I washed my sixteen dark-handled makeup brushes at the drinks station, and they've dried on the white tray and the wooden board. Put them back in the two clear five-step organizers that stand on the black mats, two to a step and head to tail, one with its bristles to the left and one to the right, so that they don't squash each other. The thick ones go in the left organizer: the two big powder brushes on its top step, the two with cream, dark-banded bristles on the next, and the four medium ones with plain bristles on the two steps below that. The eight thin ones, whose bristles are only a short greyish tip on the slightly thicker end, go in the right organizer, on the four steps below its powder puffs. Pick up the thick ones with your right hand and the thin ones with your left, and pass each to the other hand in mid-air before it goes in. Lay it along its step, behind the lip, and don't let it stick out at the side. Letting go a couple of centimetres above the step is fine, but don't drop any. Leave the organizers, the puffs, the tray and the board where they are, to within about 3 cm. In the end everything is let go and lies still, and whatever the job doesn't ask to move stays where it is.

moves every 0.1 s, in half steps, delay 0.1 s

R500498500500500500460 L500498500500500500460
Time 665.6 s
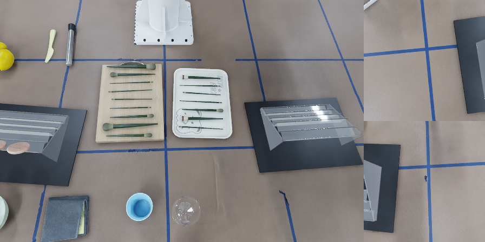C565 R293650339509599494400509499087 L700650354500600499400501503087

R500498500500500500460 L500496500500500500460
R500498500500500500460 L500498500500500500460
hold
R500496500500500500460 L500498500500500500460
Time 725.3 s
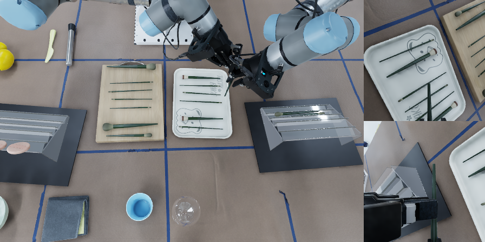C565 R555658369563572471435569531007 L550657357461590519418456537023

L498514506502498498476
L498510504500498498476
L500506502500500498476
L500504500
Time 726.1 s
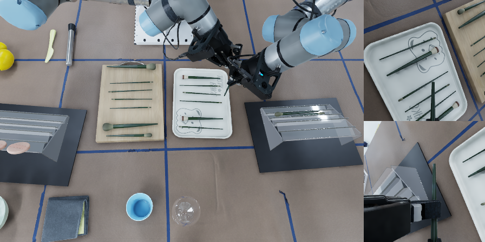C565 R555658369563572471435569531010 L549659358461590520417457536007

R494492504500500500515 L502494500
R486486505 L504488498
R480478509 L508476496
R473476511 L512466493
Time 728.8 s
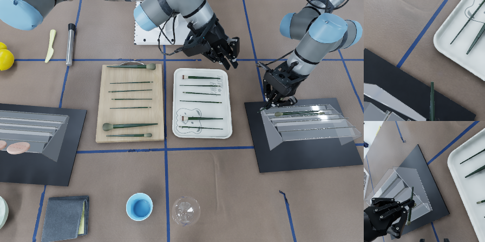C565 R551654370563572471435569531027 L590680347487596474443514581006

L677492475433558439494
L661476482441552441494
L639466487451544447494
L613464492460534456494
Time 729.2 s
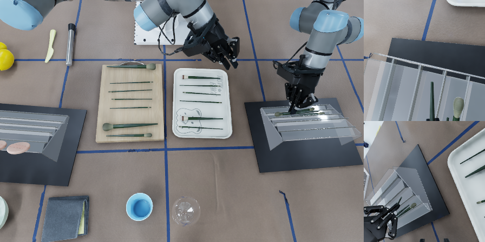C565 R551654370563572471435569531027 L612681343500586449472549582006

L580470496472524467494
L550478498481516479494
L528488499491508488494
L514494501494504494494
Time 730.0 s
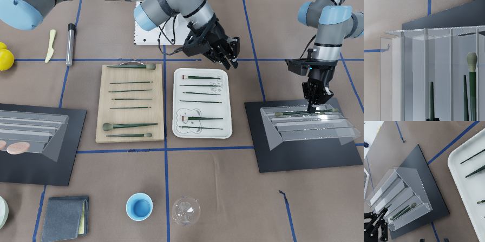C565 R551654370563572471435569531027 L625677343507576436491565576006

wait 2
R490510492502504502500
R466538466511512511500
R423576430523526521500
R369620389538542532500
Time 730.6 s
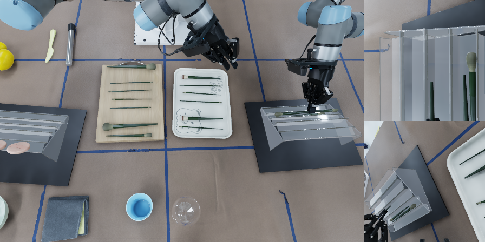C565 R550655369562573471435568533027 L625677343507576436492565576006

R311652352554562543500
R336626376544554536500
R295630360552570541500
R341594398539554530500
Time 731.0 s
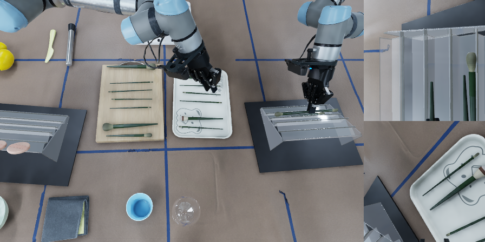C565 R533670354545586474435551557027 L625677343507576436492565576006

R298600382546572536500
R260598374550588541500
R299576398540574532500
R277570399544584534500
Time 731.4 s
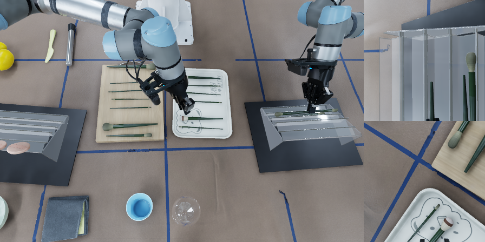C565 R510682340525595482449529581027 L625677343507576436492564576006

R278556409542588532500
R286546419538586532500
R323532437531572526500
R376520458521550519500
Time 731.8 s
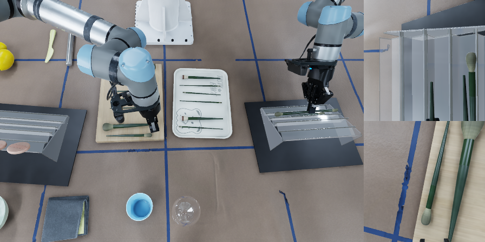C565 R485689328507600493478508597027 L625677343507576436492564576006

R423512476513530511500
R457508488508516506500
R476506495504508502500
R486504497
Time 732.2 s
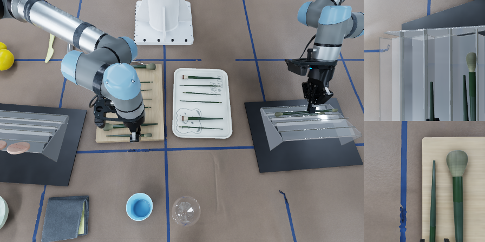C565 R474690325501600499494501600027 L625677343507576436492565576006

R490504500
R494504500
R496504500
hold
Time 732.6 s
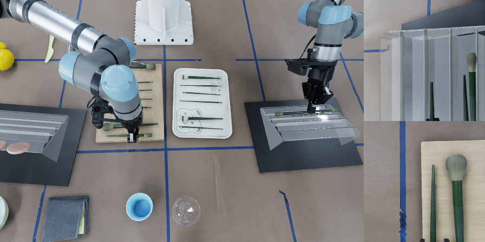C565 R472691324500600500496500600027 L625677343507576436492565576006

hold
hold
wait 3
R502508500500500500492 L498510498
R502518500500498500492 L498520494
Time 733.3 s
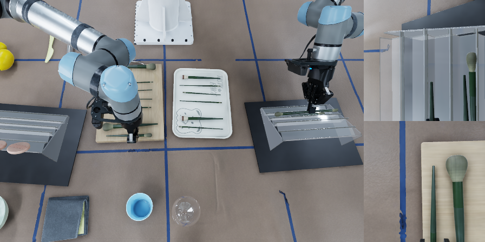C565 R472691324500600500496500600027 L625677343507576436492565576006

R502518502500498500492 L498520494
R504524502 L498526492
R504526504 L498528492
R504524502 L498526492
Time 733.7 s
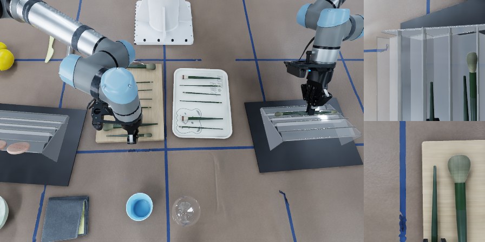C565 R472693324500600500495500600019 L625679342507576436492565576006

R504520502 L498522492
R504516502 L498520494
R504510502 L498514496
R504506502 L498510498
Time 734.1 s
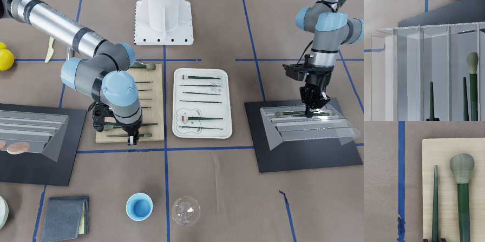C565 R472696324500600500495500600019 L625681341507576436492565576006

R504502502 L498506500500500500514
R506500502 L498504500500500500506
R504500502500500500481 L498502502500500500506
R504500502500500500481 L500502502500500500506
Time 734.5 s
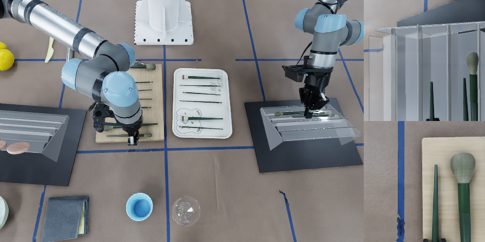C565 R472696324500600500495500600019 L624682340507576436492565576008

R502500502500500500481 L500494504
L500488504
R498500500500500500489 L502482506
R498500500500500500492 L502482506
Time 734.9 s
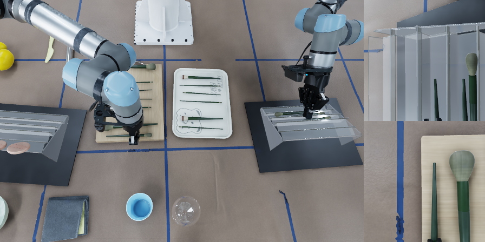C565 R472696324500600500495500600008 L624682341507576436492565576012

R498490500500500500492 L502476508
R498480500500500500492 L502472510
R498470500 L501466512
R498466498 L501462512
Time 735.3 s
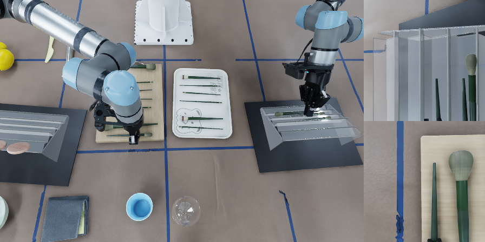C565 R473695325500600500495500600008 L624680342507576436491565576012

R496468496 L503466510502500500520
R494474496 L504472508502500500520
R494482498 L504482506502500500520
R494488498 L504488504500500498520
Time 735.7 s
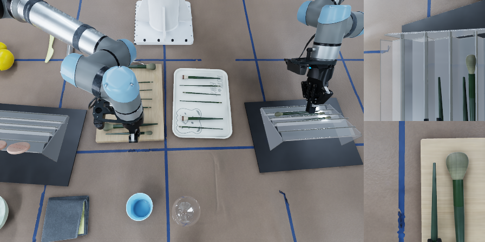C565 R473692325500600500495500600008 L624676343506577436491564576016

R494494498 L502492502500500498512
R494496496 L502494500
R494498496 L502496500
R496498496
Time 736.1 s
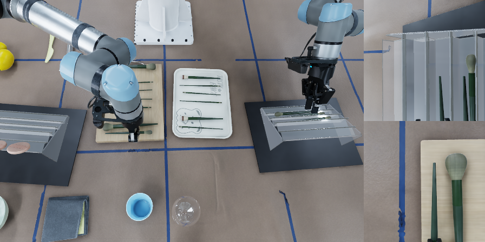C565 R473691325500600500495500600008 L624675343507577436492564576032

R496500498
hold
hold
hold
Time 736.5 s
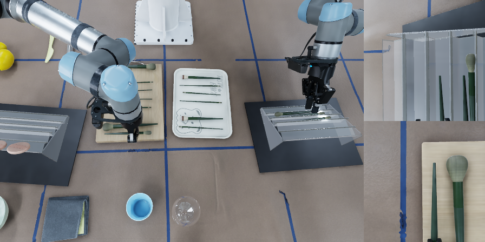C565 R472691324500600500495500600008 L624675343507577436492564576032

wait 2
L498502500500498502500
L488504499502496508500
L474506497505490514500
L454508494509484524500
L436510491514476533500
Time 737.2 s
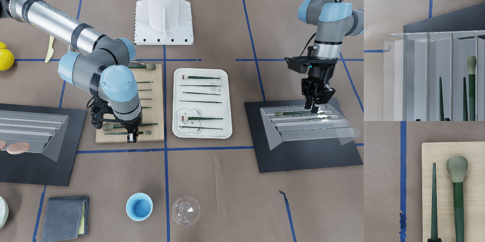C565 R472691324500600500495500600008 L623675343506577437489564576032

L418510490518468541500
L402508489522462547500
L386504488527456553500
L372498490531450558500
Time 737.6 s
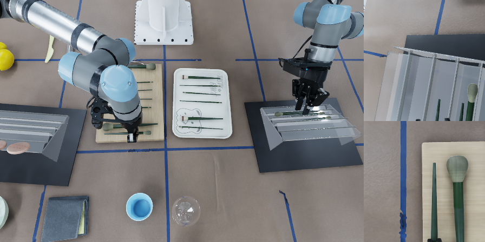C565 R472691324500600500495500600008 L614676342501582443470555578032

L360490489535444562500
L350480491539440562500
L344470494545436562500
L338458496549432563500
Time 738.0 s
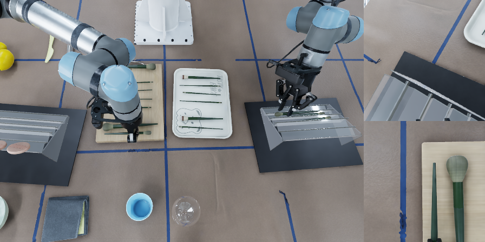C565 R472691324500600500495500600008 L598675341491588454441533574032

L338446500551432561500
L338434502553430557500
L341424506555432553500
L347416508558434549500
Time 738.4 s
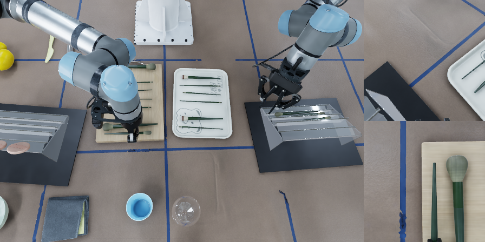C565 R472691324500600500495500600008 L578669340478592468418501557032

L355410513558436545500
L363406515556440539500
L375406516554444535500
L389410517551450529500
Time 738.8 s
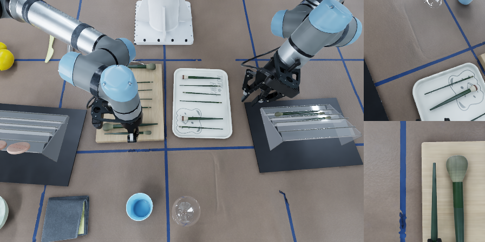C565 R472691324500600500495500600008 L561659342467593483409473530032

L403416517545458524500
L419426516539464518500
L435438513531472514500
L453454510524480509500
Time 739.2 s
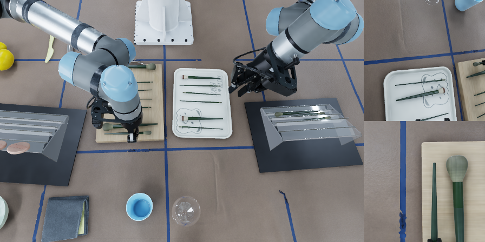C565 R472691324500600500495500600008 L548649344459591494409459506032

L470470506516488507500
L484482503508492504500
L492490502504496502500
L496496500
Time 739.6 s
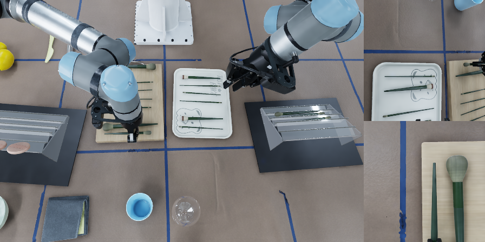C565 R472691324500600500495500600008 L544645345456590498410456497032

L496496500
L496498500
hold
hold
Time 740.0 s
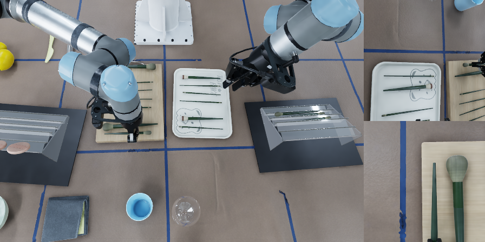C565 R472691324500600500495500600008 L544644345456590498410456496032

hold
R508498500500496498492
R530492505498484494492
R561482513495466486492
R601468523491446476492
R640454537486424465492
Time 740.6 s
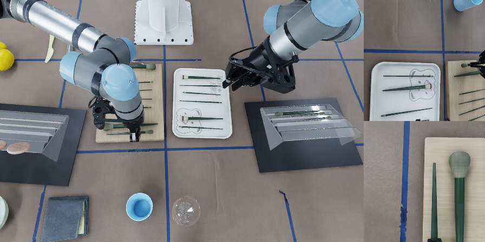C565 R475690325503600499489501599008 L544644345456590498410456496032

R674436551480406457492
R697418566475392449492
R712400581467382444492
R718384595461376442492
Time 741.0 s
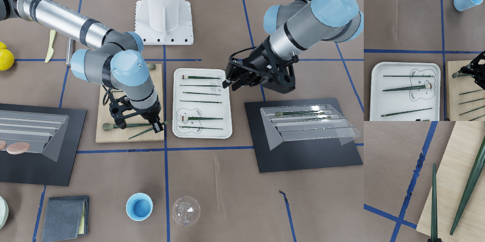C565 R494684330520598496455512589008 L544644345456590498410456496032

R666406576466404454492
R660396584462404452492
R652390590458406452492
R651378600455404448492
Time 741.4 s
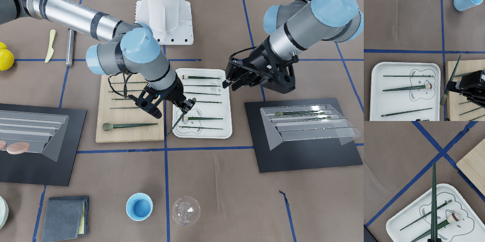C565 R516672340542591497427536558008 L544644345456590498410456496032

R645374603451406447492
R627380600452416452492
R602394587458430458492
R575418568468448468492
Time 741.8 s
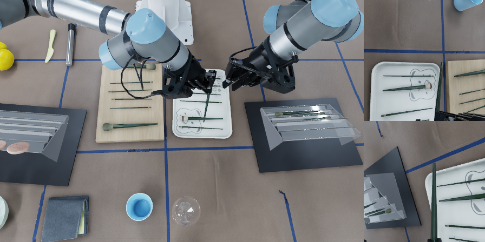C565 R534658351561579500422560519008 L544644345456590498410456496032

R548446544479466479492
R527466527487480487492
R515482515492490494492
R508490508496496496492
